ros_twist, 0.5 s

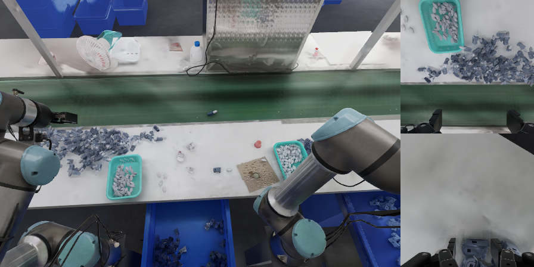R 383 -689 27, 0 0 -100, -50 87 0, 51. L 381 440 428, 48 -1 -88, 2 100 -1, 87. Camera -93 -2 1047, 54 -4 -84, -5 -100 1

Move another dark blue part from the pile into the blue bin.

right_twist: {linear: {x: 0.000, y: 0.000, z: -0.004}, angular: {x: 0.00, y: 0.00, z: 0.00}}
right_gripper: {position: 0.009}
left_twist: {linear: {x: 0.000, y: 0.000, z: 0.000}, angular: {x: 0.00, y: 0.00, z: 0.00}}
left_gripper: {position: 0.088}
